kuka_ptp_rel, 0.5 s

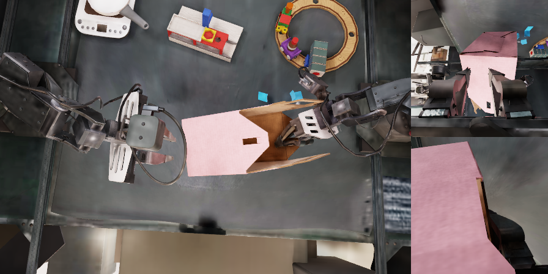R joints 15 -25 56 18 13 73, -103 -147 147, -24 66 -71, 17 -69 -70, 2. L joints -32 -15 20 28 47 -40, -153 88 279, -6 -71 -70, 100 -8 0, 26. Camera -259 20 928, 20 0 -98, 6 -100 1

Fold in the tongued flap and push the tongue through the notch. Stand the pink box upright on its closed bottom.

R: PTP_REL {A1 0.69, A2 6.97, A3 -12.69, A4 0.38, A5 21.30, A6 13.93}
R: GRIP(0.0)
L: PTP_REL {A1 0.01, A2 -0.05, A3 0.09, A4 0.03, A5 -0.04, A6 -0.05}
L: GRIP(26.8)
